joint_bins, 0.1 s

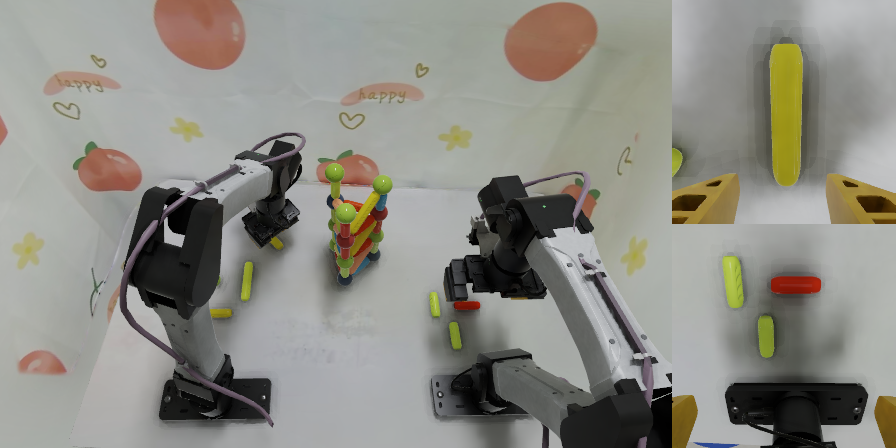R joints 6 62 57 -85 0 6, 143 -235 152, -1 0 -100, 1 -100 0, 93. L joints -18 107 72 -53 -8 -60, 334 164 50, 9 12 -99, 67 -74 -3, 42. Camera -124 20 829, 52 0 -85, -1 -100 -1

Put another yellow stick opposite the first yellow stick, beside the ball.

128 128 128 128 128 128 253 128 130 126 131 128 128 118
